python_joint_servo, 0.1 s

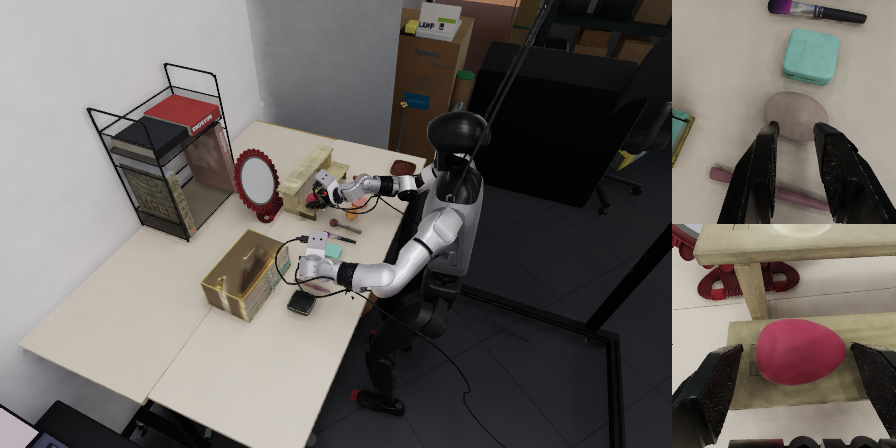R joints -53 -3 20 20 48 39 -53, 434 -51 72, 84 -10 -52, -12 -99 0, 71. L joints -47 68 -42 24 -34 5 -72, 306 190 67, 16 -69 -71, -97 -24 1, 23. Camera -14 859 974, 26 -65 -71, -93 -37 0
right.servo_j([-0.931, -0.058, 0.350, 0.346, 0.840, 0.685, -0.933])
right.gripper.move(0.071)
left.servo_j([-0.815, 1.191, -0.732, 0.424, -0.595, 0.082, -1.261])
left.gripper.move(0.023)

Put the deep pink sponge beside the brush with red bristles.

right.servo_j([-0.948, -0.061, 0.360, 0.417, 0.816, 0.639, -0.887])
right.gripper.move(0.072)
